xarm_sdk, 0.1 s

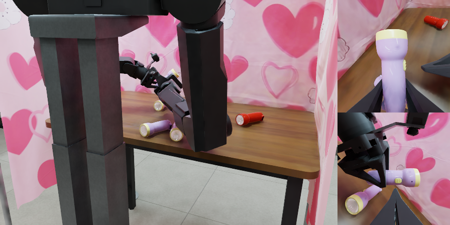R 513 99 129, 89 46 4, 32 -69 65, 0. L 552 145 112, 49 -70 -52, -86 -47 -17, 36. Camera -569 -399 377, 87 40 -30, 42 -91 0
right.set_servo_cartesian([512.9, 99.4, 129.5, 86.7, -49.5, 119.7])
right.set_gripper_position(0)
left.set_servo_cartesian([552.5, 144.5, 112.3, -161.5, -56.9, -76.8])
left.set_gripper_position(308)

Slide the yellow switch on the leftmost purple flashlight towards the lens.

right.set_servo_cartesian([530.0, 112.8, 133.8, 87.2, -49.8, 119.1])
left.set_gripper_position(169)
